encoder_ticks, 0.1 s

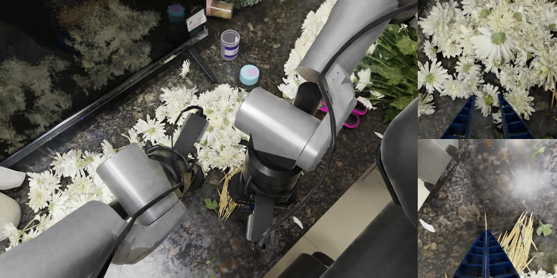R joints 66 -178 -86 -122 78 -60 61, 223 10 13, -7 9 -99, 75 66 1, 1. L joints 66 153 65 -123 -110 -24 -117, 393 63 16, 35 -44 -83, -90 -42 -15, 35. Camera 144 200 675, 35 -29 -89, -65 -76 0
2797,20,1068,660,2936,1368,2737,1,2803,3783,2786,649,793,1771,717,35

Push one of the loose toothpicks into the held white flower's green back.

2794,18,1067,660,2933,1364,2738,0,2803,3783,2786,649,793,1771,717,33
